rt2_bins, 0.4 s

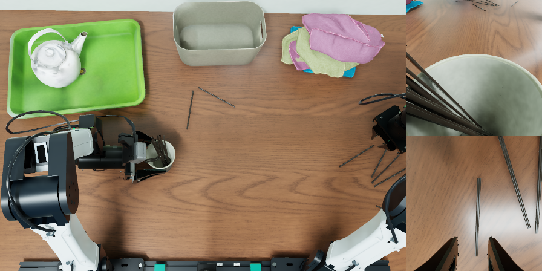R 317 -439 83, 0 1 -100, -86 -51 0, 21. L 274 118 63, 6 -97 -23, -100 -6 0, 66. Camera 44 39 904, 33 -3 -94, -1 -100 3

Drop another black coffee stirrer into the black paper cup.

0 128 123 101 128 129 128 193 128 128 128 128 128 128 72
